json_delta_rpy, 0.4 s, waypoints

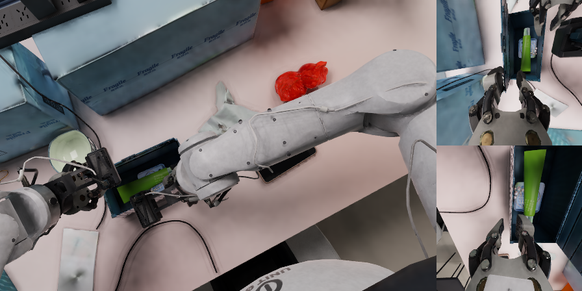R 321 74 83, 4 35 -94, 100 -1 4, 25. L 406 191 180, 18 -52 -83, -97 4 -24, 26. Camera 238 11 919, 15 -8 -98, -46 -89 0

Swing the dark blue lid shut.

{"right": {"position": {"x": -4.8, "y": -14.0, "z": 29.0}, "rotation": {"roll": -3.9, "pitch": -10.1, "yaw": 5.5}, "grip": 0.38}, "left": {"position": {"x": -10.2, "y": 0.4, "z": -4.0}, "rotation": {"roll": -0.4, "pitch": -2.9, "yaw": 0.1}, "grip": 0.21}}
